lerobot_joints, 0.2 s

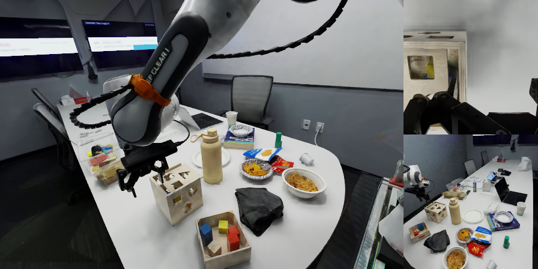R joints 24 39 9 -100 -9 139 38, 563 349 165, -1 1 -100, 4 100 1, 87. Camera 108 469 542, 71 -56 -42, -65 -76 -9
{"j1.pos": 23.6, "j2.pos": 39.1, "j3.pos": 8.7, "j4.pos": -100.4, "j5.pos": -8.6, "j6.pos": 139.4, "j7.pos": 38.1, "grip.pos": 100}

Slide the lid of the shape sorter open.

{"j1.pos": 23.9, "j2.pos": 39.4, "j3.pos": 8.3, "j4.pos": -99.8, "j5.pos": -9.3, "j6.pos": 139.6, "j7.pos": 38.8, "grip.pos": 100}
